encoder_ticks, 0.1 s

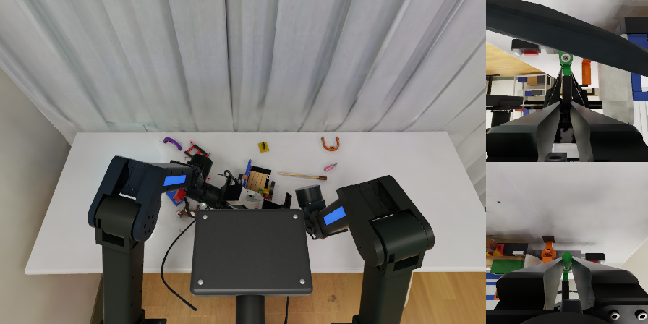R joints 16 119 39 18 -42 -50, 299 -45 47, 16 72 -68, -98 22 0, 12. L joints -16 128 69 -29 60 88, 314 8 99, -20 -84 -50, 97 -24 0, 11. Camera 21 13 852, 52 1 -85, 2 -100 0
2227,3407,2494,2252,1575,1482,12,1864,3501,2828,1714,2735,3046,11

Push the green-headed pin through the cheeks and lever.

2236,3410,2499,2258,1581,1493,0,1864,3501,2828,1714,2735,3046,0
